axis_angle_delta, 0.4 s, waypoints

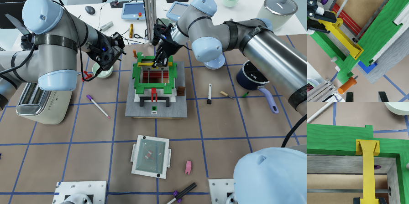R 625 -11 257, 1 53 -85, 100 -3 0, 20. L 604 125 346, 42 -29 -86, -53 69 -49, 28. Camera 182 -28 795, 41 4 -91, -2 -100 -6

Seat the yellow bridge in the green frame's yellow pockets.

right position: -0.1 0.0 -0.8; rotation: 0.34 0.57 0.75 0.2; gripper: 0.0
left position: 0.0 0.0 0.0; rotation: -0.92 -0.39 0.00 0.1; gripper: 2.7
